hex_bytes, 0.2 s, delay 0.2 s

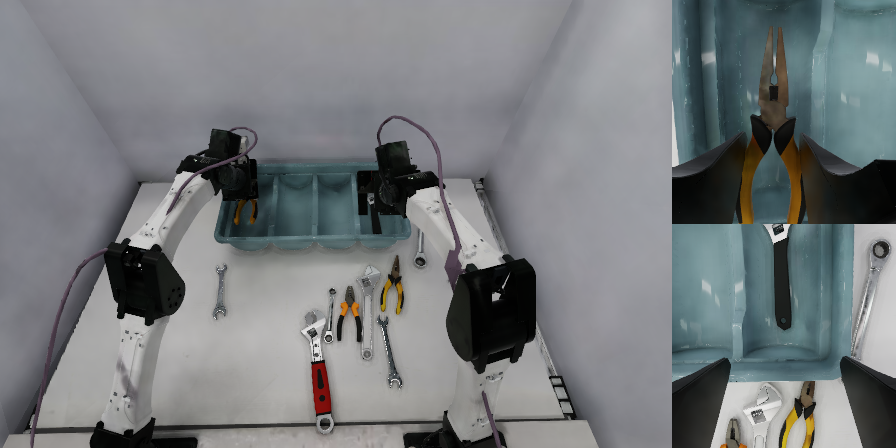R 123 632 552, -1 73 68, 100 0 2, 92. L -241 680 635, 5 76 64, 100 -9 3, 45. Camera 799, 0 79 62, 100 0 0

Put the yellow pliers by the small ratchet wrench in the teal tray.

80380280680080080000074F7E28AD852812823FFD
